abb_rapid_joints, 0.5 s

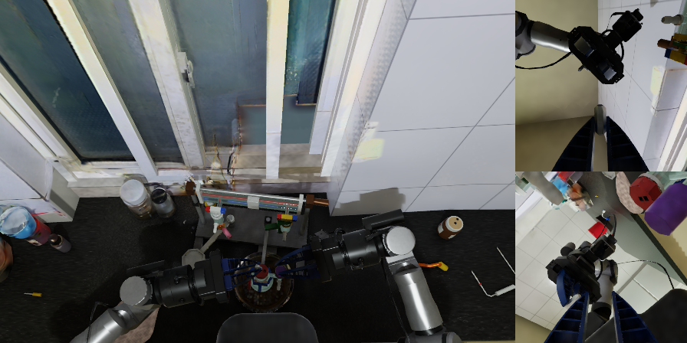R joints -23 -43 4 -99 -122 88 -30, 296 -71 285, -16 96 -24, -66 -28 -70, 23. L joints -9 55 -24 -127 141 32 -2, 290 -7 332, 20 -98 9, 98 20 -5, 11. Camera 45 -24 1316, 45 1 -89, -1 -100 -2
T_ROB_R: MoveAbsJ [-23.5,-43.4,3.6,-98.6,-121.9,87.5,-29.8], vmax, fine, tool0;
T_ROB_R: g_MoveTo 23.5;
T_ROB_L: MoveAbsJ [-8.9,55.0,-23.8,-127.3,140.6,32.1,-2.1], vmax, fine, tool0;
T_ROB_L: g_MoveTo 10.6;

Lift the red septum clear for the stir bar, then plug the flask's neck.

T_ROB_R: MoveAbsJ [-20.9,-41.7,1.6,-104.2,-114.6,86.7,-58.2], vmax, fine, tool0;
T_ROB_R: g_MoveTo 24.3;
T_ROB_L: g_MoveTo 0.0;
